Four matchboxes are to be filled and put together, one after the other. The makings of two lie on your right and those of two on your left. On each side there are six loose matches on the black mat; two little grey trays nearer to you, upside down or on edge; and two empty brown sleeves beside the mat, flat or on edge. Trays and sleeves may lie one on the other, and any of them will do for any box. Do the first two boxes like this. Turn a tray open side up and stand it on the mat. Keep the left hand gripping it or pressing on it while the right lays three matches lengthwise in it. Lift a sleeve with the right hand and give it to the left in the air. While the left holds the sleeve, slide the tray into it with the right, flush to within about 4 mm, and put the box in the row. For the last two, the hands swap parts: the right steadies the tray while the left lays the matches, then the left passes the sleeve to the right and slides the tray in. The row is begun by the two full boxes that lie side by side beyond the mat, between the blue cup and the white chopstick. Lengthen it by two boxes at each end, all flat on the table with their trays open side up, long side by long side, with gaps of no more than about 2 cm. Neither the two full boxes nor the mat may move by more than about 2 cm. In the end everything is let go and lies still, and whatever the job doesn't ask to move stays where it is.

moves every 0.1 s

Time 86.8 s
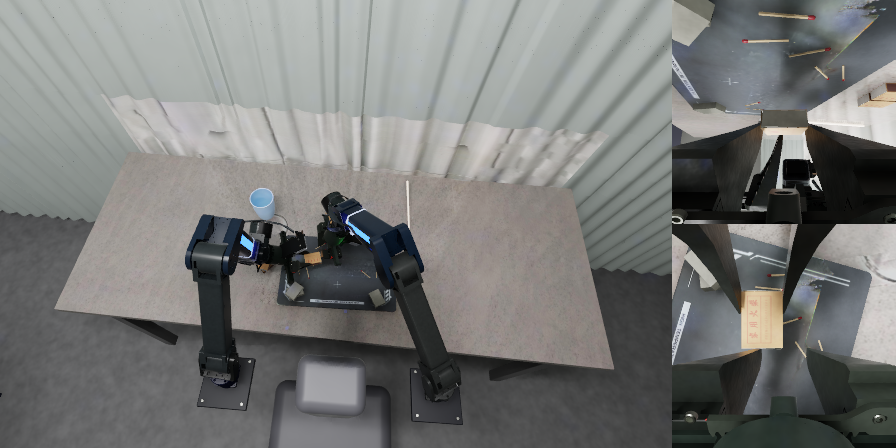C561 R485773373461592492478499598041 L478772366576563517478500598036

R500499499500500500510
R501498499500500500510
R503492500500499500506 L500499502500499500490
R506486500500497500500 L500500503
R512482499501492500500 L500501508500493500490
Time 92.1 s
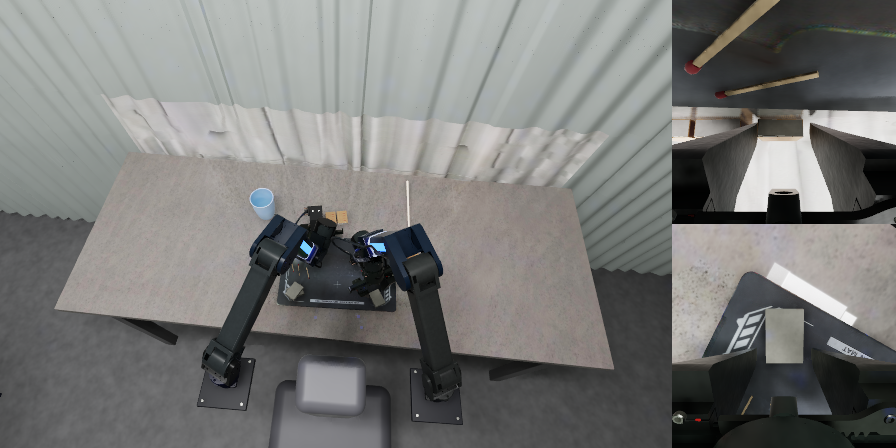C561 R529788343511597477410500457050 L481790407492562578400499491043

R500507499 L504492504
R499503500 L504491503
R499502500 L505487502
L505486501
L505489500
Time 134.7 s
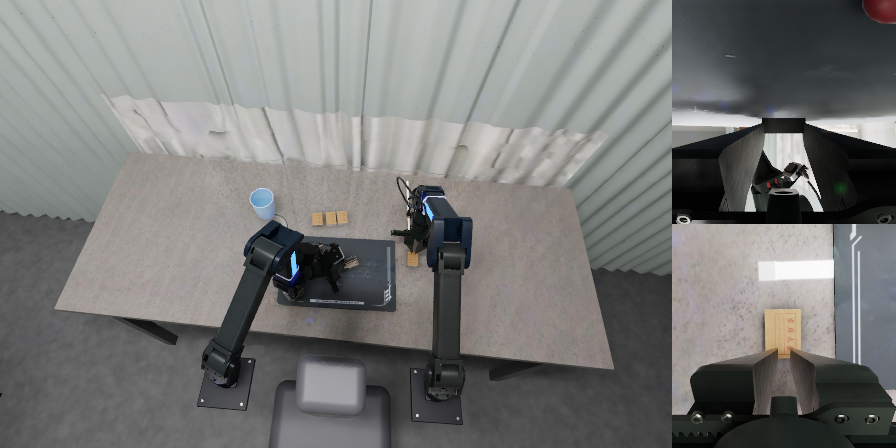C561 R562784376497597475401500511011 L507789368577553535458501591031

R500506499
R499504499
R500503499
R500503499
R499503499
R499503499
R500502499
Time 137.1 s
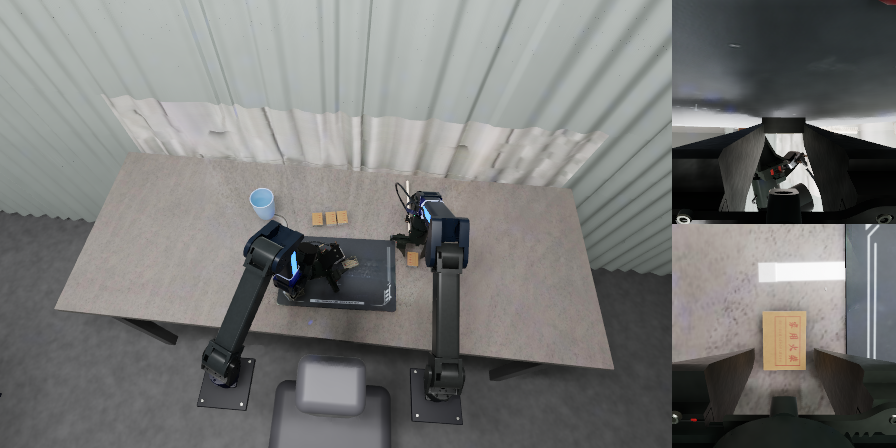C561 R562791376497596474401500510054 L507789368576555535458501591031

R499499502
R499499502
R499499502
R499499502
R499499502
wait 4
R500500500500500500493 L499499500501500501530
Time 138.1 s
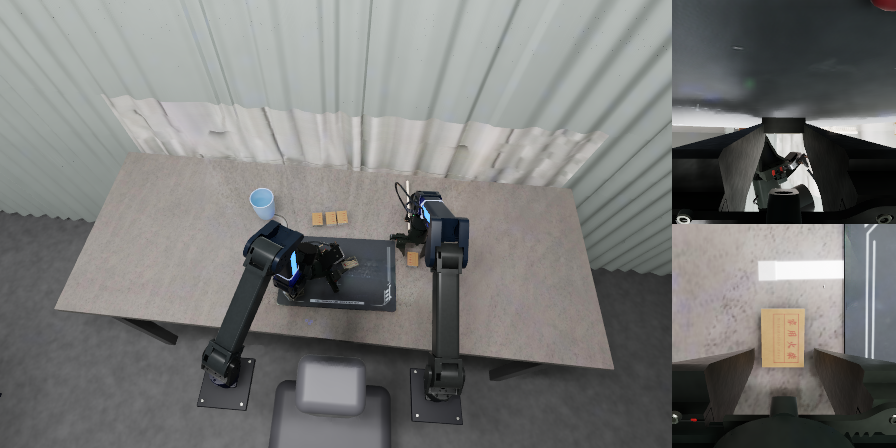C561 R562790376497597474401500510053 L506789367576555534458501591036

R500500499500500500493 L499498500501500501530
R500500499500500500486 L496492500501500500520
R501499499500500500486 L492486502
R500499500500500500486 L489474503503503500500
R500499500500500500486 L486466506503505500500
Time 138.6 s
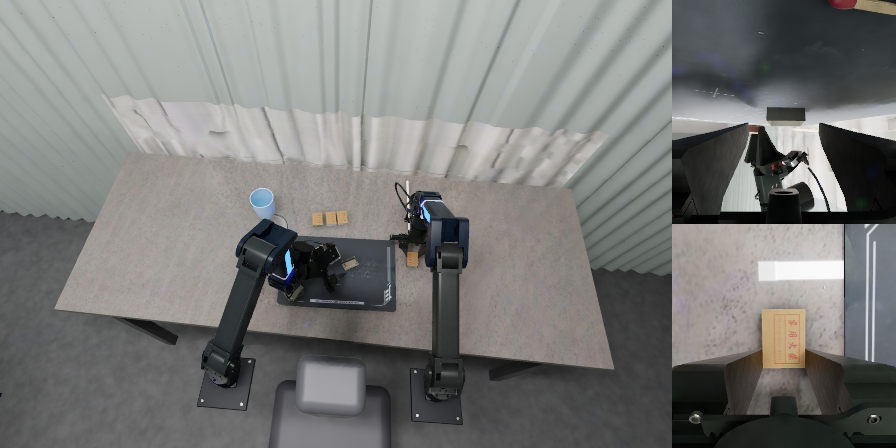C561 R562791376497597474401500510037 L503786365575557533459502591059

R500497500500500500486 L487462511502507501500
R500495500500500500493 L488465513501509502500
R500494500500500500493 L490468513500509503500
R499489499500501500493 L492469514500510503500
R498484499500503500490 L492468517500510503500
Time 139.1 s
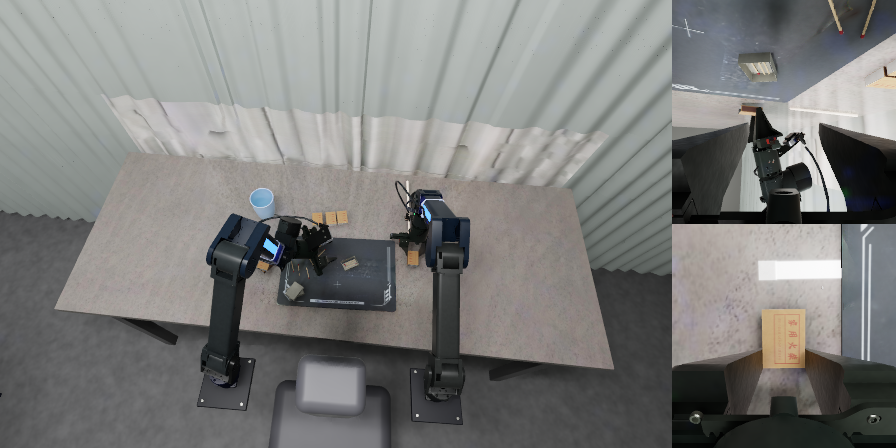C561 R562788377497597475401500510036 L496769373576560524470501595059

R498485499500503500490 L494472515500508502500
R490483498499509500490 L495479510500507501500
R483480498498514500490 L497483509500506501500
R474479499499519500490 L500487506501504500500
R470482500500521500490 L501491504502502499500
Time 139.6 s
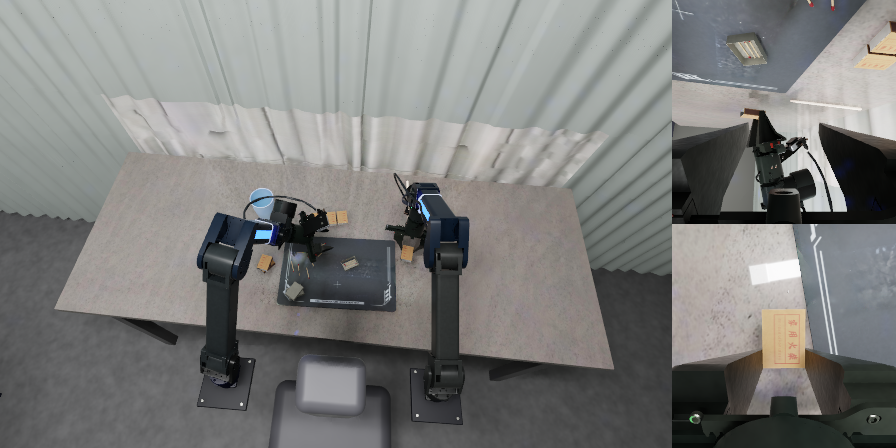C561 R555779377493597476404500527036 L494762378576563517477502597059

R468485500499522500490 L502495502
R467487499499523500490 L503495504
R467488500499524500490 L503494504
R467488502499524500490 L502494504
R467490501499523500490 L502495503
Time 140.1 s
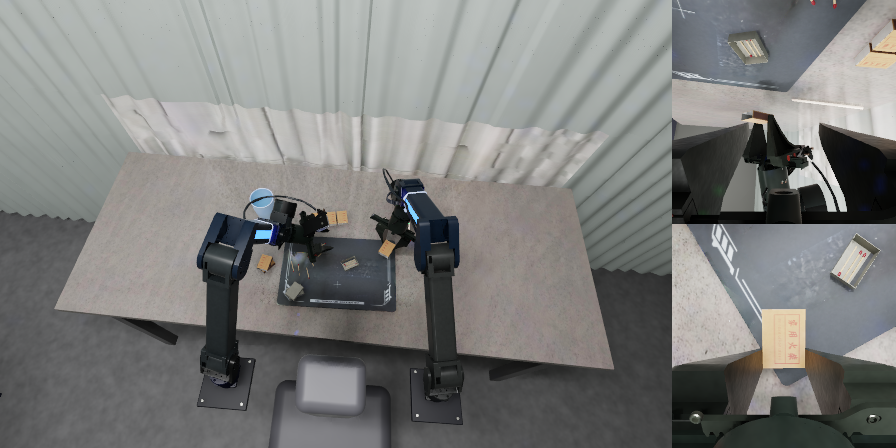C561 R539773378484596479418499557036 L494761377576563516478502597059

R467490502499523499490 L502496503
R466490503500523499490 L501498503
R467491502500524499490
R467490503500524500490
R467491503499524500490
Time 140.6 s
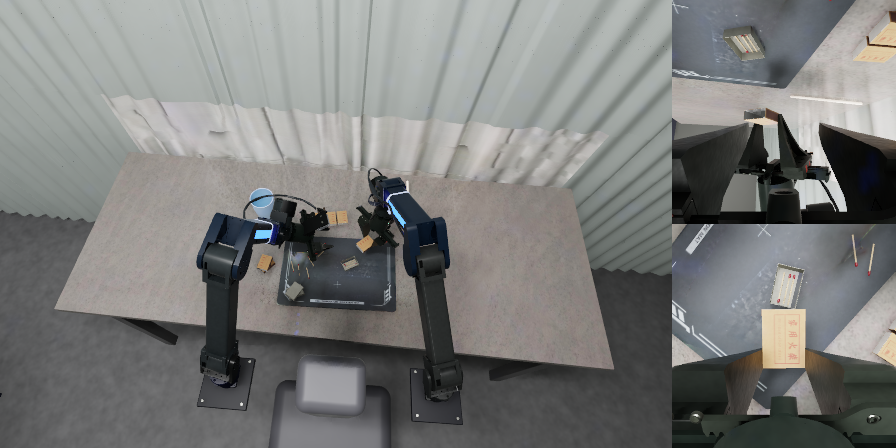C561 R522769379478596485442499581036 L494761378577562517478500598059

R469493502499522500490
R472493502500520499490
R479494503500516499490
R484496502500513499490
R488497502500512499490
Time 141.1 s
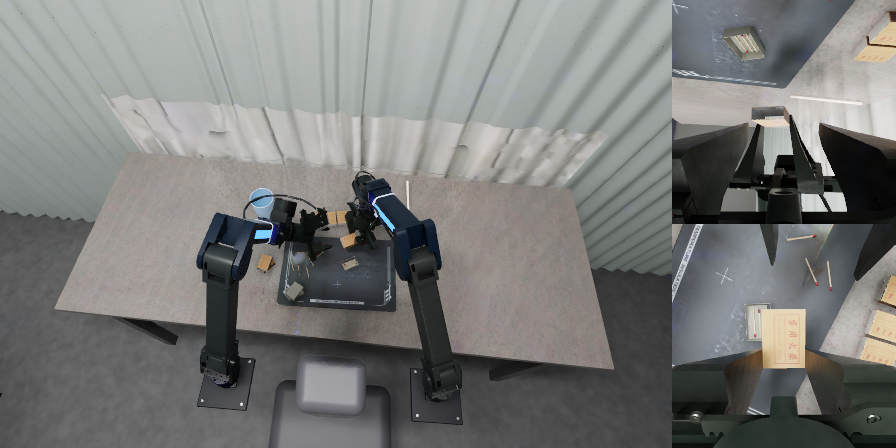C561 R511766380475596490463500593036 L494761378577562517478500598059

R489497502500510499490
R491497502500508499490
R493498502500507499490
R495499502500506499490
R495499502500505499490
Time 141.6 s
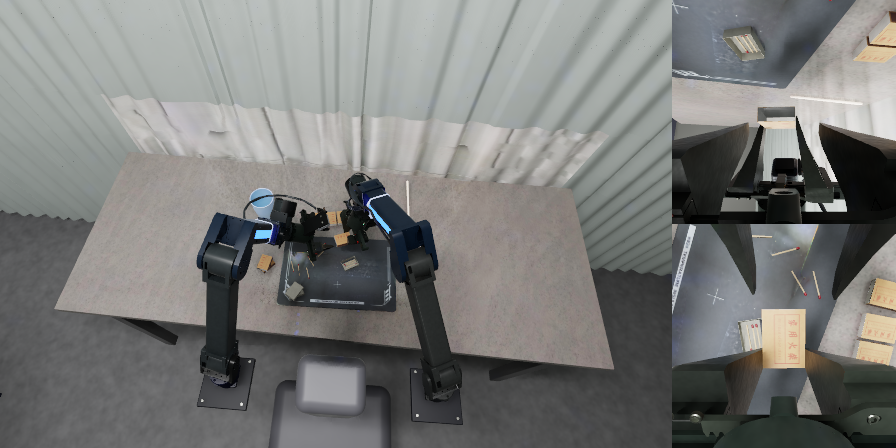C561 R506765380475596492472500596036 L494761378577562517478500598059

R495499502500505499490
R494500501500506499490
R497501501500504499490
hold
R502502501
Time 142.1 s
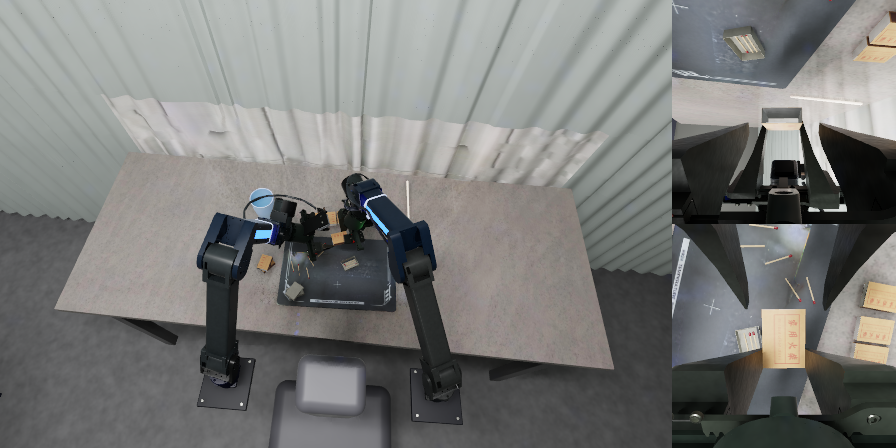C561 R504764381474596494476500597036 L494761378577562517478500598059

R502501501
R502502501
R502501501
R502501501
hold
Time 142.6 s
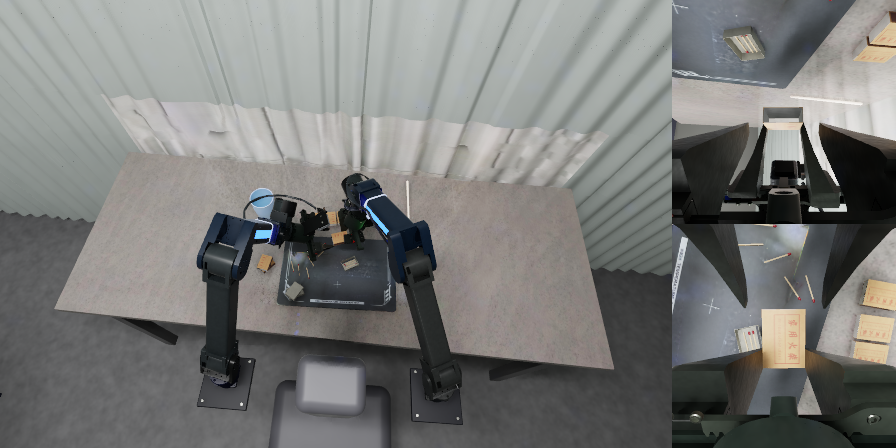C561 R504764381475597494477500597036 L494761378577562517478500598059

hold
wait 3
L503501500500500500495
L505502500500500499495
L507504501501500499495
L508504501500500499495
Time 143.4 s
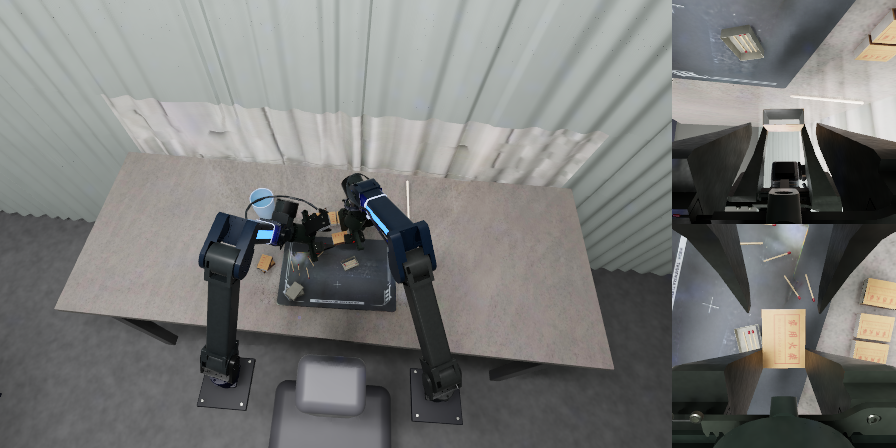C561 R504765381475597494477500597036 L496762379577561517478500598054

L508504501500500499495
L506502501500499499495
L506502501500499499495
L506503501500499499495
L504504500500500500495
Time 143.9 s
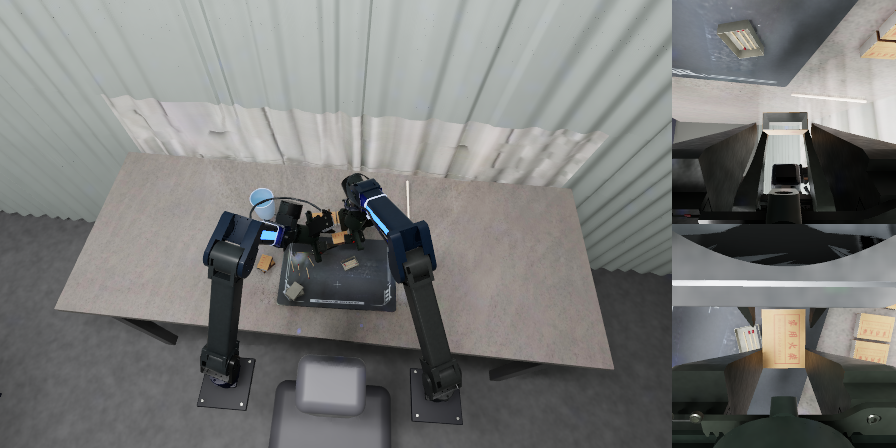C561 R504765381475597494477500597036 L499763379578560517478500598045

L502501500500500500495
L501500500500499500495
L501500500500499500495
L501500500500500501495
L500501500500500501495
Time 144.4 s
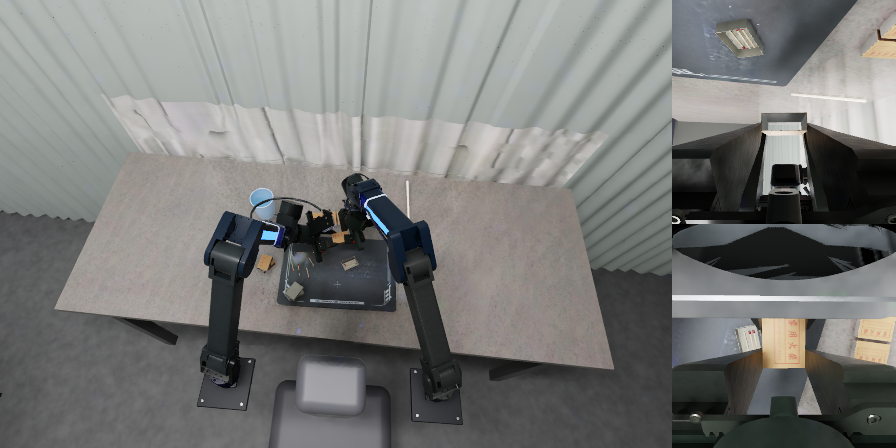C561 R504765381475597494477500597036 L499763379578559518478500598037

L500501499499500501495
L500500499500500500495
L500501499500500500495
R500500501500500500516 L500500499500500500493
R500500501500500500516
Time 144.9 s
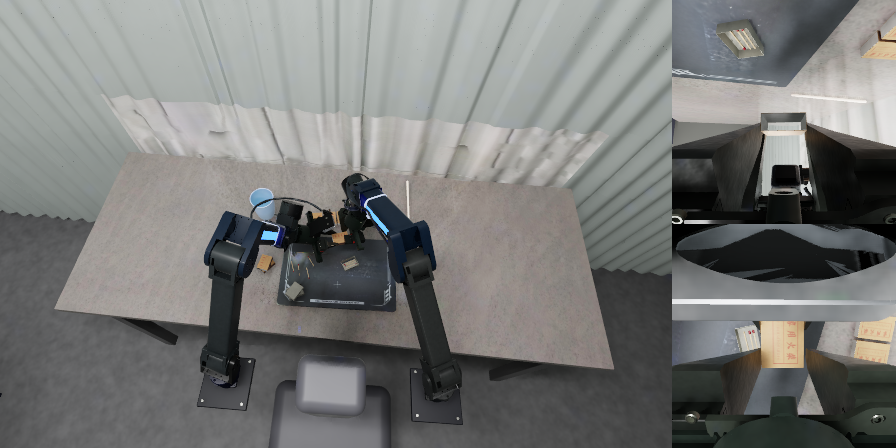C561 R504765381475597494477500597045 L499763379578560518478500598036

R500500500500500500511
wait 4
R501497499 L499500501
R502493500 L498501500
R506491497499499502500 L490504495
R509489496499498505500 L484507490500500501490
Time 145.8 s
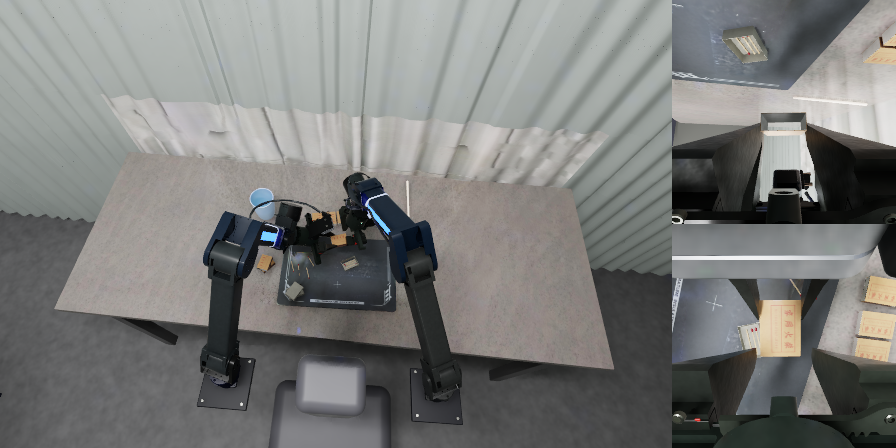C561 R506763380474596493477501597051 L497765377578560518478501597036

R511501492498495509500 L476510485
R510515489497492511500 L473510482500501501490
R507518490497492511500 L477509484
R505522490498492512500 L478508485
R504526489497492512500 L480508484501502500490
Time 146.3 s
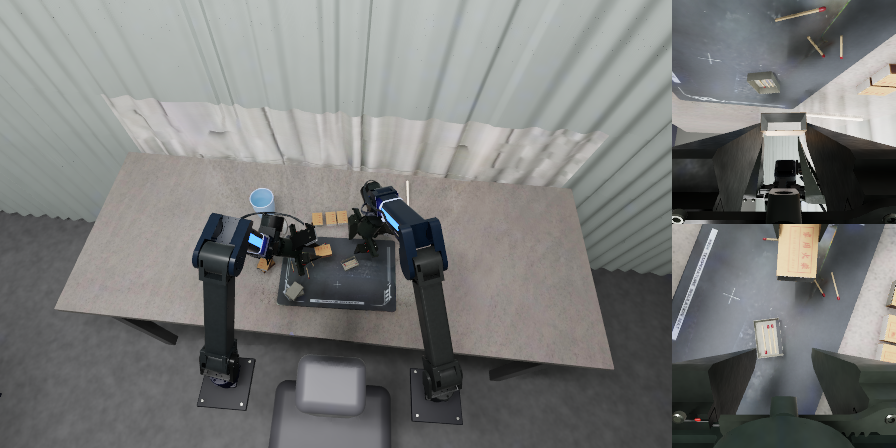C561 R511769376462592486470502595051 L485769371576562518477501597036

R504527490497492511500 L482507486
R501517494499494509500 L489503492
R499513496499495508500 L494501494
R499512497499496507500 L496500495500501499490
R500512497499496506500 L496501496
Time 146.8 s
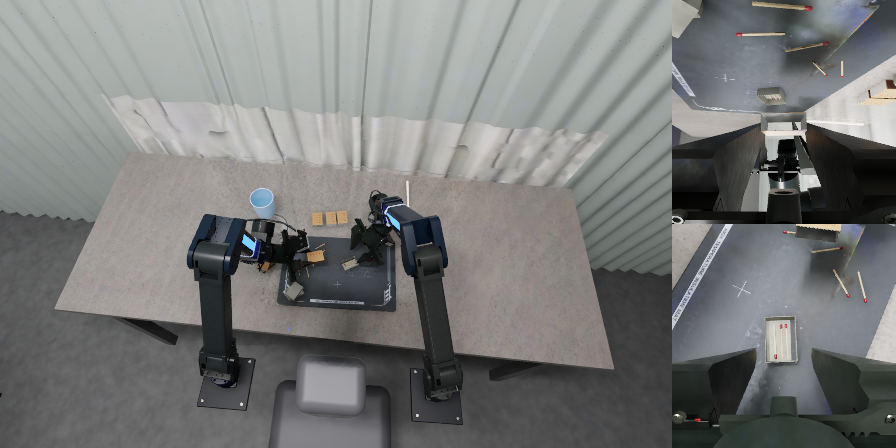C561 R513780372453585479462502592051 L479772367576563517478500597036

R500509499500497505500 L497501496
R499507499500498504500 L498501495
R498506499500498504500 L498500496
R498504500500498504500 L499500497
R498504500500498503500 L500500497
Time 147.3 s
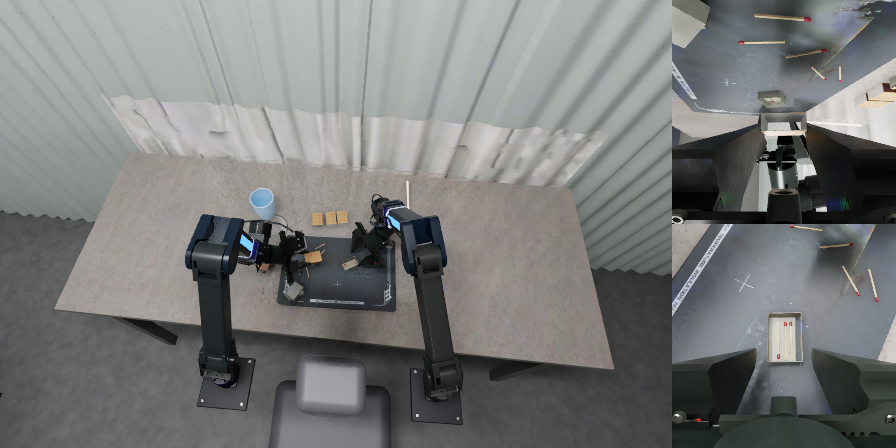C561 R513784371450583477459501591051 L477772366576563518477500597036

R499505500500499503500 L501500497
R499504500 L501499498
R499502500 L501499498
R498500500 L501500498
R498499500
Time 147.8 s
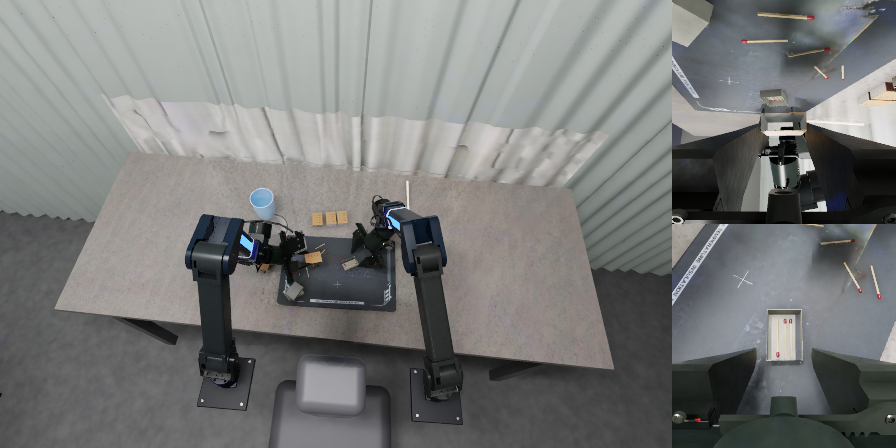C561 R513785371449583477459500591051 L478772366576562517478500598036

R498499499
R498499499
R498499499
hold
hold
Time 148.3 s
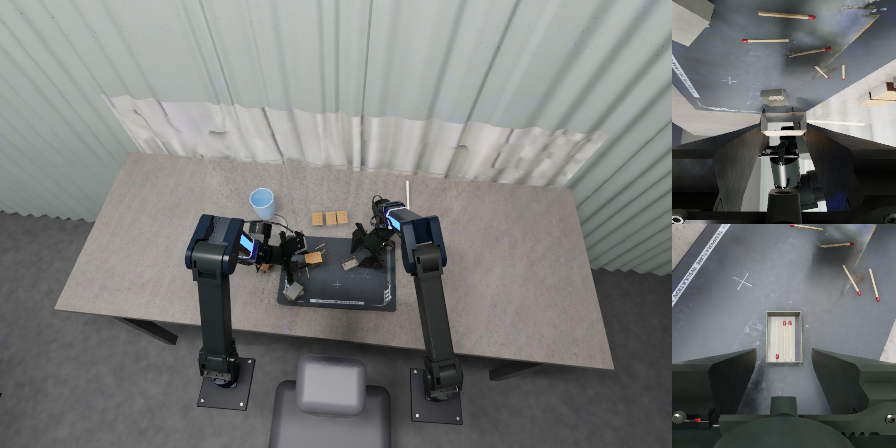C561 R513785371448582477458500591051 L478772366576562517478500598036

hold
hold
R499502500499499500495
R500504500499499500495
R500507500500500500494
R499508501500500500494
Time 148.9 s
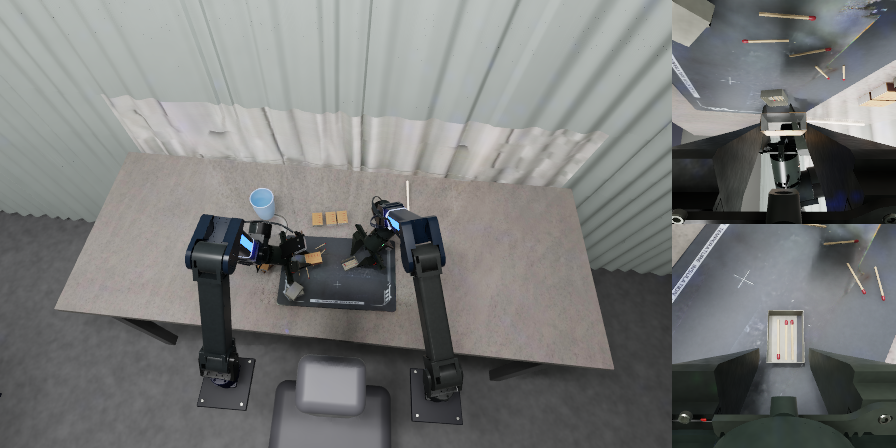C561 R513787371448582475458501591045 L478772366576562517478500598036

R499507501500500500494
R499504501500500500494
R499501502501500500494
R499500502501500500494
R499500502501500500494
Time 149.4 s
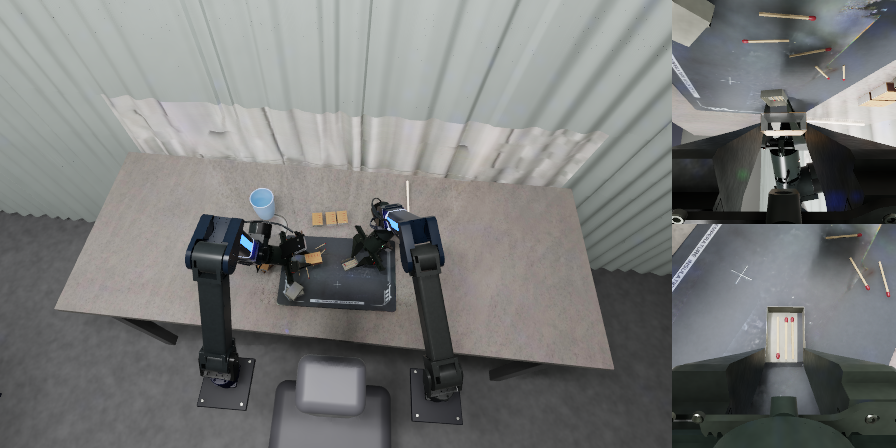C561 R513789371448582475458501591034 L478772366576562517478500598036

R499500501500500500494
R499499501500500500494
R499498500500500500494
R498491500500500502495
R496484501499501503507
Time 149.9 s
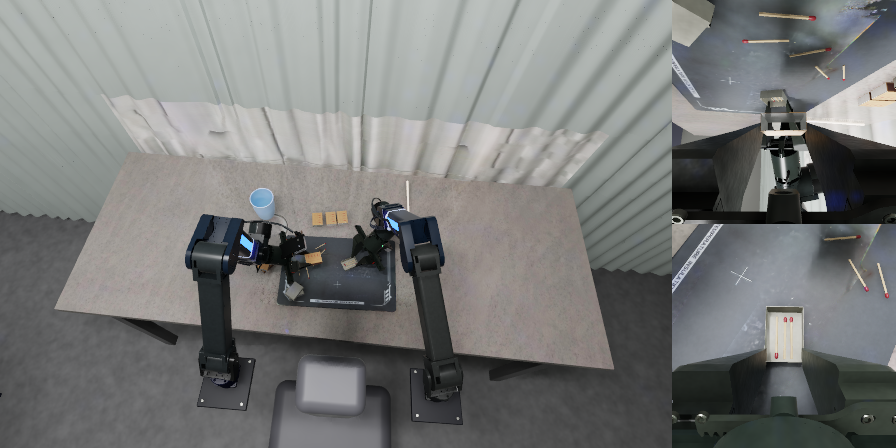C561 R512788371447581475458500591032 L478772366576562517478500598036

R488475501496502509500
R482470501494503513500
R476471501493504516500
R473475500492504516500
R477484499494503512500
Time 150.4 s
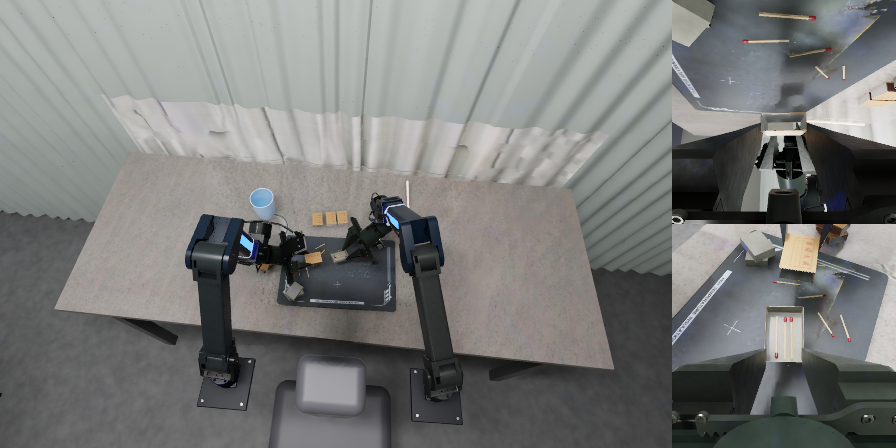C561 R503777372431567473462498592032 L478772366576562517478500598036

R485492497495502507500
R491495498497501504500
R492495500498501503500
R492495499498501503500
R493497499498501502500
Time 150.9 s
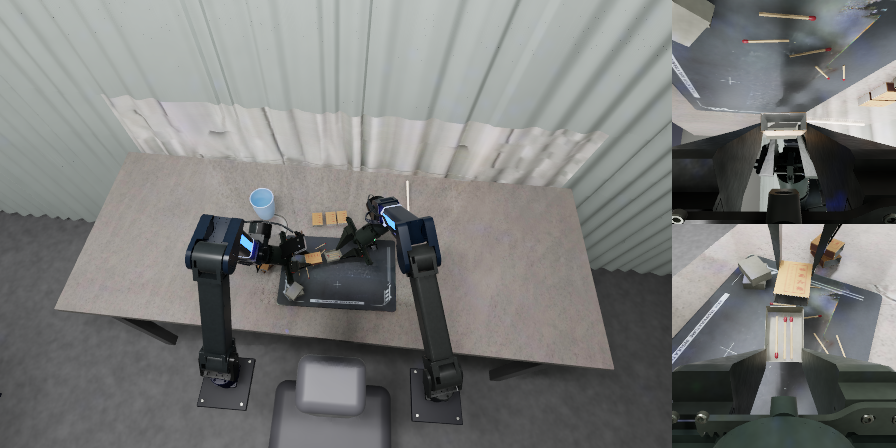C561 R499775371427562471463499593032 L478772366576562517478500598036

R494498499
R496499500
R497499500
hold
hold
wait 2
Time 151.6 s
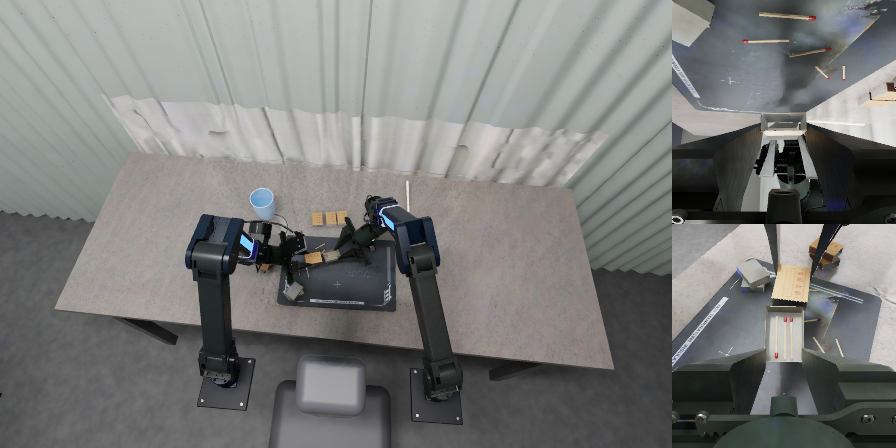C561 R498775371426561471463500593032 L478772366576562517478500598036

hold
hold
hold
R497500500500500502490
R493501499
R492501499
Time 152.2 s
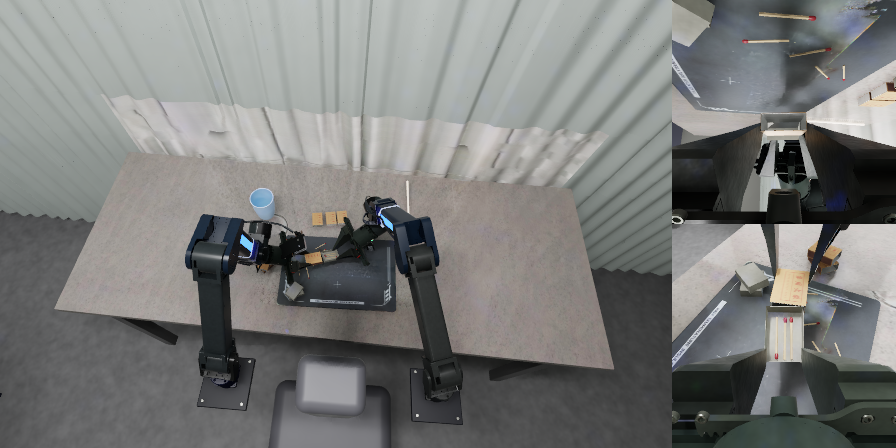C561 R497775371425560471464499593031 L478772366576562517478500598036

R493500498
R496502501
R498504503
R498505504
R498506503
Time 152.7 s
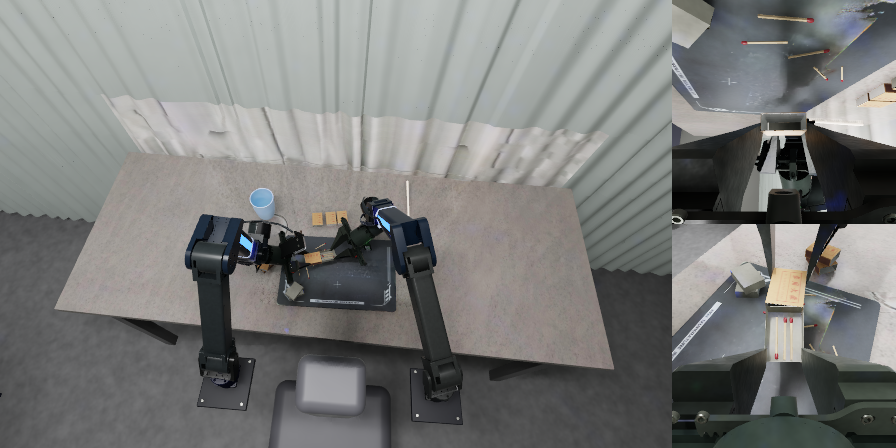C561 R495776372425559471464499593031 L477772366576563517478500597036

R499502502501502495490
R500498500504505490490 L502499499
R499496500505506488490 L502498499
R498496501505506488490 L502498501
R498498501504505490490
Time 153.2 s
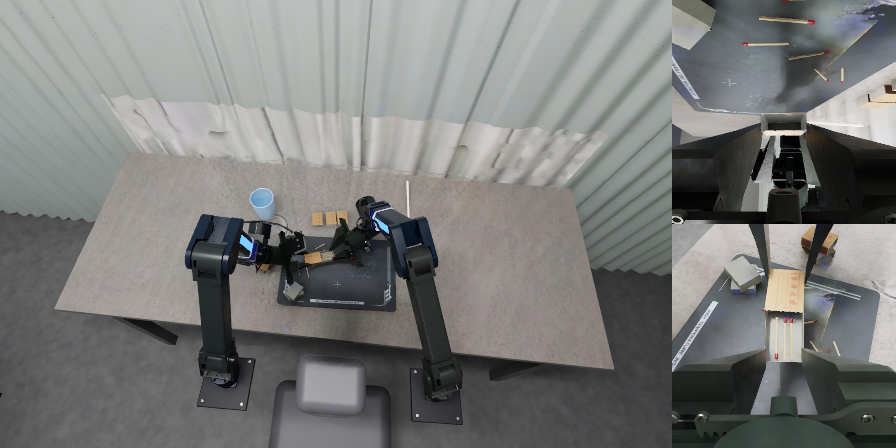C561 R494775371432569478470501595031 L477773366576563517478501597036

R497498500504505491490
R496498499503504492490
R495497498503504492490
R495497498502503494490
R494497498502503495490
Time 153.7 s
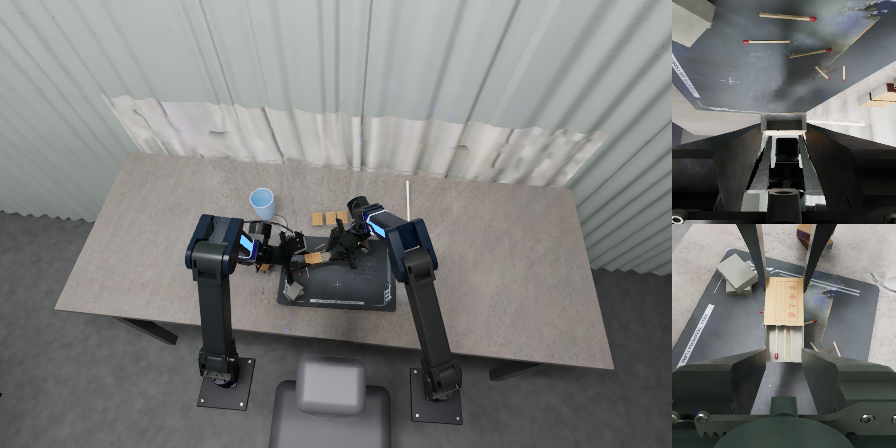C561 R491773369438577483475501597031 L478772365576562517478501598036

R495498498502502495490
R495499498502501497490
R495499499 L498501501
R498500501 L498501501
L498501500
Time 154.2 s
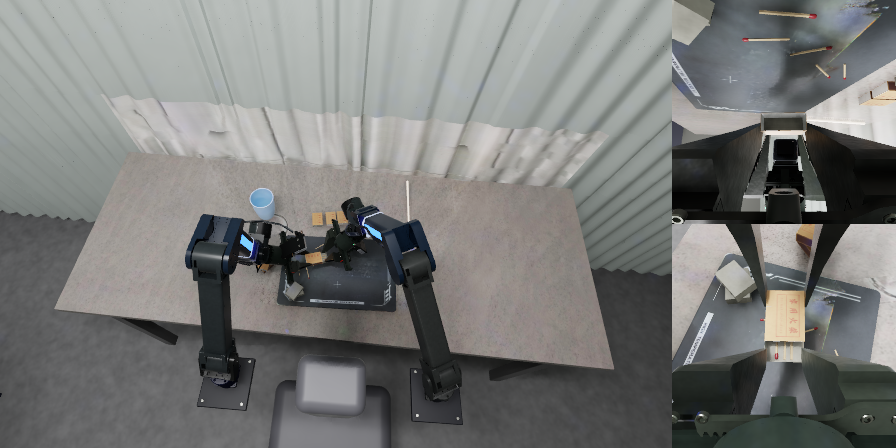C561 R488773368440578484476501597031 L478772365577562517478501598036

R501500502 L498501500
R502500502 L498501500
R502500502
R501500502
hold
hold
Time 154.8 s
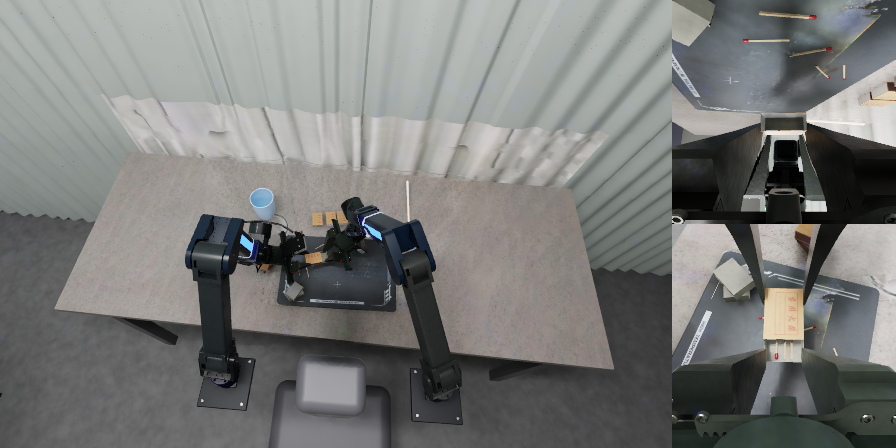C561 R488773369440579485476500597031 L478772365576562517478501598036

hold
R502500500500500500514
R503500501500500500510
R509501502500501499506
R515502504
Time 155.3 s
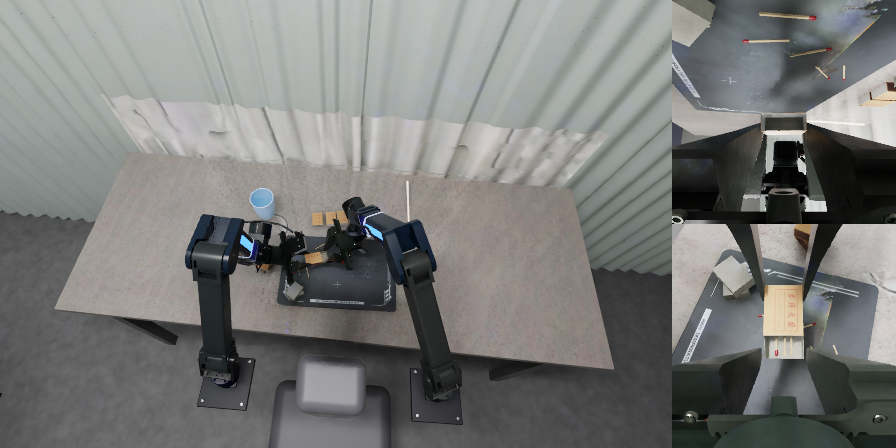C561 R490773369441579486477500597041 L478772365576562517478500598036

R515502505500501496500
R512502504501500493500
R504501506502499492500
R499500509503499491500
R495501508502499491500
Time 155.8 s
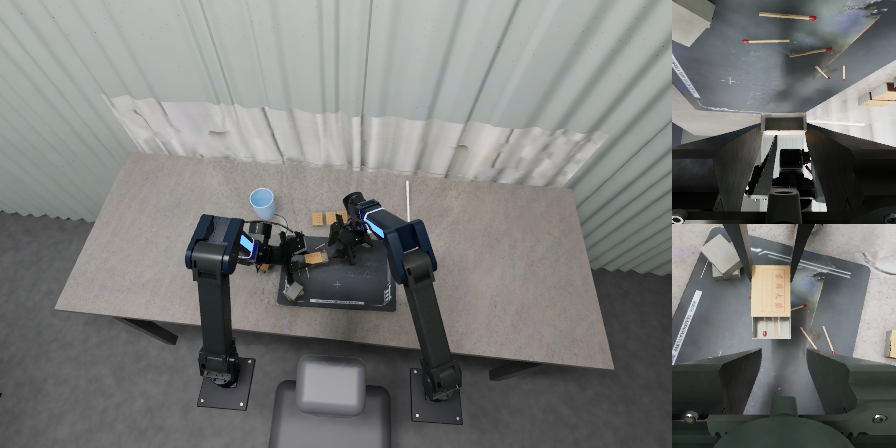C561 R493773373450586489477499597041 L478772365576562517478500598036

R495504504501500490500
R494504499500500491500
R492503497500501492500
R495503497500501495500
R495503497
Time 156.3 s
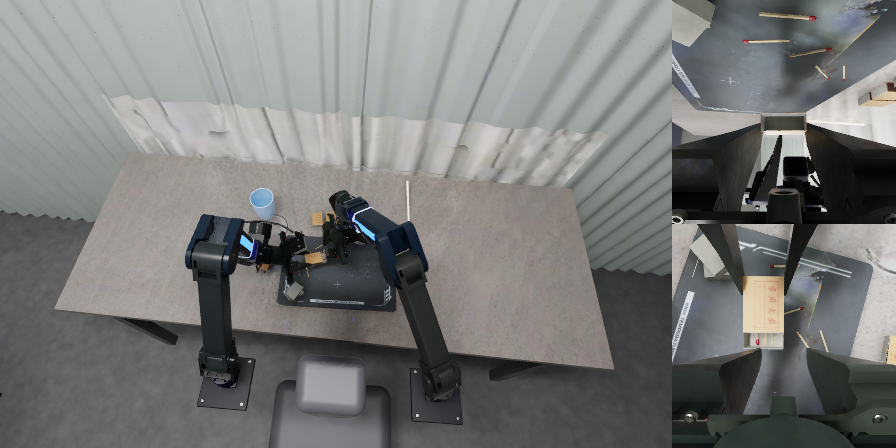C561 R489773373459591490477500597041 L478772365576562517478500598036

R496502498
R495502497
R494502498
R494502499
R494502499
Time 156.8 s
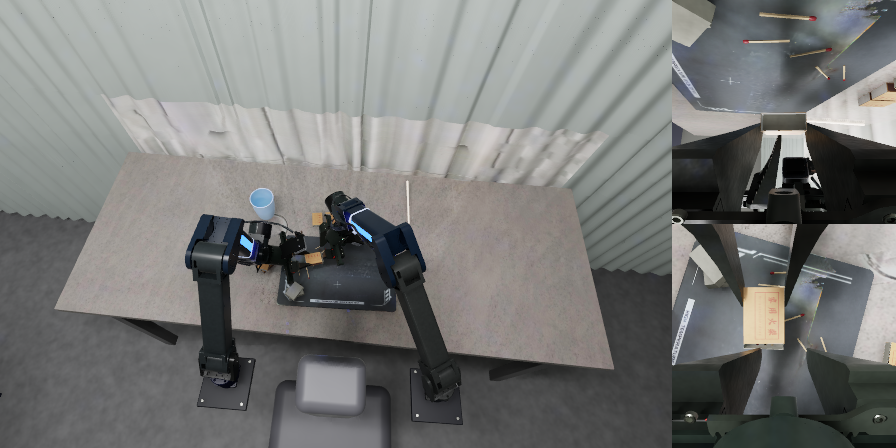C561 R487773372459591490478500597041 L478772365576562517478501598036

R494502498
R497502499
R498502499
R499502499
R499502499
R499502499
R499502499
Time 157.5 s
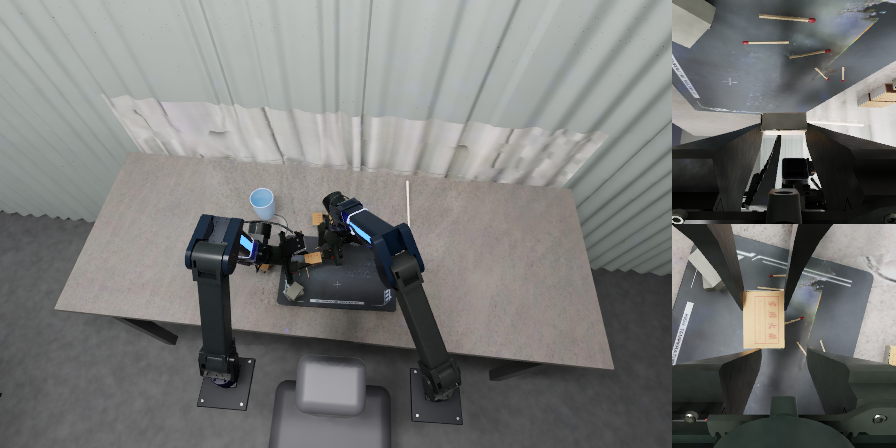C561 R486773372460591491478500598041 L477772365576563517478501598036

R499502499
hold
hold
hold
hold
R501497500500500500516
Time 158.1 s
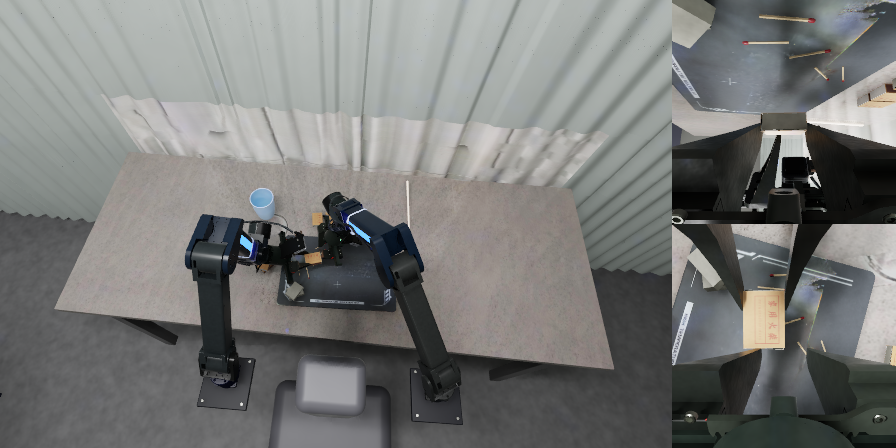C561 R486773372460591490478501598041 L477772366576563517478501598036

R502494500500500500516
R506486501502500501510 L500500501
R510479502505500502500 L500500502500499500490
R513477503512501503500 L499501507500494500490
R515480503517501504500 L497502512500489500490
